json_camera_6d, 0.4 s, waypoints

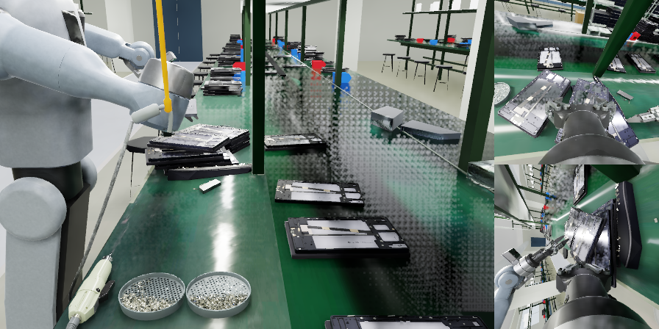R -251 -110 1354, -11 18 98, 9 98 -17, 0. L -183 -156 1491, 63 77 11, -6 19 -98, 103. Camera 472, 0 -95 -32
{"right": {"position": [-0.251, -0.110, 1.354], "rotation": [0.990, -0.069, 0.127, 0.090, 0.982, -0.166], "gripper": 0.000}, "left": {"position": [-0.183, -0.156, 1.491], "rotation": [0.771, -0.614, -0.169, -0.063, 0.191, -0.980], "gripper": 0.103}}

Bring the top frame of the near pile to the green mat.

{"right": {"position": [-0.241, -0.097, 1.359], "rotation": [0.989, -0.067, 0.129, 0.088, 0.982, -0.167], "gripper": 0.000}, "left": {"position": [-0.176, -0.139, 1.489], "rotation": [0.774, -0.608, -0.176, -0.069, 0.195, -0.978], "gripper": 0.103}}
